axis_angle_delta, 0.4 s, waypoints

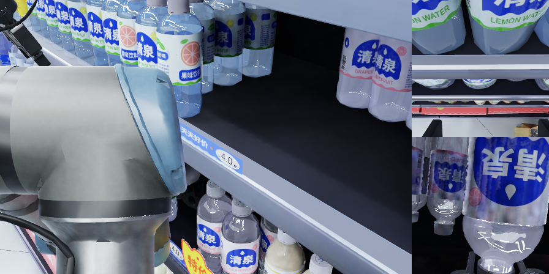R 651 19 180, 99 13 -7, -14 98 -16, 32. L 368 368 298, 46 1 -89, 0 -100 0, 88. Camera 99 -544 595, 54 69 -47, 79 -61 0

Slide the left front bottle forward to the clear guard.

right position: -10.2 0.0 0.5; rotation: 0.56 0.32 0.76 1.3; gripper: 0.0
